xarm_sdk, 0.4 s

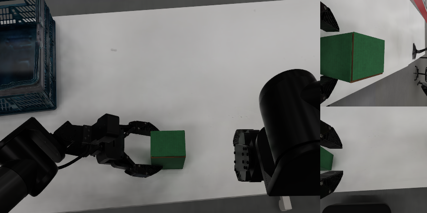R 323 -170 188, 28 -3 -96, -95 10 -29, 42. L 389 -4 45, -6 -87 -50, -100 7 1, 80. Camera 146 19 905, 39 -4 -92, -11 -99 0
right.set_servo_cartesian([322.6, -170.3, 188.3, -163.4, 0.0, -95.8])
right.set_gripper_position(351)
left.set_servo_cartesian([389.4, -4.4, 44.7, 178.7, -60.3, -92.7])
left.set_gripper_position(668)

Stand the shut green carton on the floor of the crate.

right.set_servo_cartesian([322.8, -170.4, 188.3, -163.4, 0.0, -95.8])
right.set_gripper_position(347)
left.set_servo_cartesian([381.9, -20.4, 85.9, 179.5, -39.4, -94.8])
left.set_gripper_position(667)
